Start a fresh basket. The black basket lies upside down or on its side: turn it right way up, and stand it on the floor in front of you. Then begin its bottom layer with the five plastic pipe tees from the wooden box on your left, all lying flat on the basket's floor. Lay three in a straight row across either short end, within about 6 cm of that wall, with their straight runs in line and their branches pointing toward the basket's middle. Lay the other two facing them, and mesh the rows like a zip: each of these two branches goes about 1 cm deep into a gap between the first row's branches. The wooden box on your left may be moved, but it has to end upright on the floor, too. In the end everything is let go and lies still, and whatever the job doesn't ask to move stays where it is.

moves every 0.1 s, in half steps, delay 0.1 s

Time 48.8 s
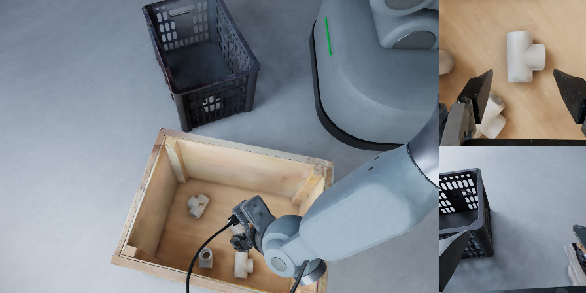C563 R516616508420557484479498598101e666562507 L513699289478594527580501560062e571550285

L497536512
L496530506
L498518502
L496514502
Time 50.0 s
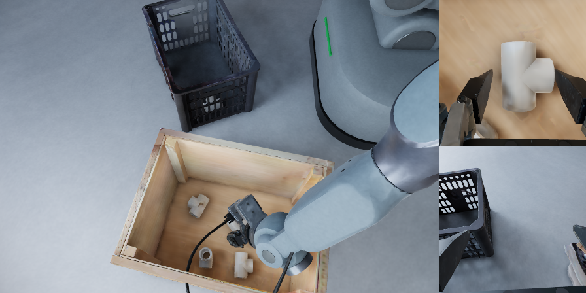C563 R516616508420557484479498598101e666562507 L511711293478594527579501561062e567560289

L500500500500500498474
L498500502500500500481
L498500502500500500490
L498500502500500500490
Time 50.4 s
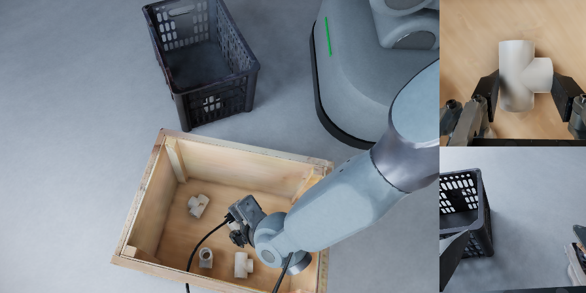C563 R516616508420557484479498598101e666562507 L511711293479594527579500561046e567560289

L498500502500500500490
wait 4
L498486500
L494472502500498500490
L478450503500492500490
L462436510498486502490
L449434518498484504490
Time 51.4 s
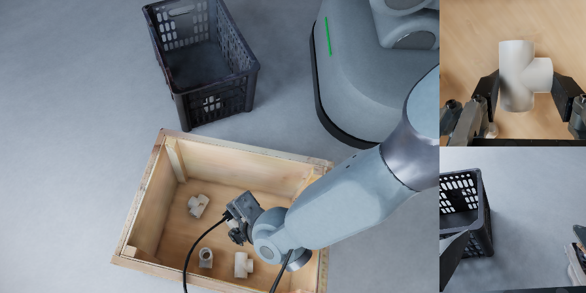C563 R516616508420557484479498598101e666562507 L510705293479594525577500564046e568555287

L449440526500484502490
L447442526500482502490
L445442523498480504490
L449442522498480504490
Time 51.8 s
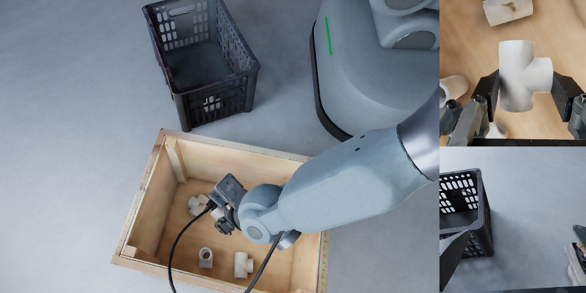C563 R516616508420557484479498598101e666562507 L500693296475595521567502574046e571547285

L451440526498480504490
L449430528498478506490
L449424532498478506490
L452416536498476506490
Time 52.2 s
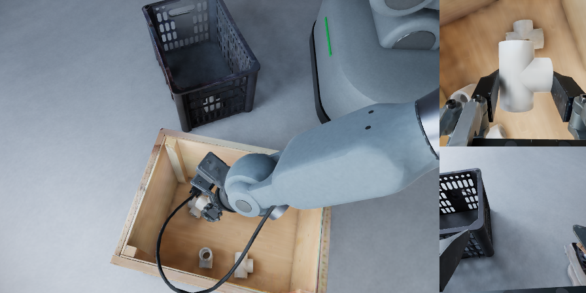C563 R516616508420557484479498598101e666562507 L491681300470594514554505584046e573542283

L454408540498474508490
L460404546498476510490
L464404550500476510490
L470412553500478510490
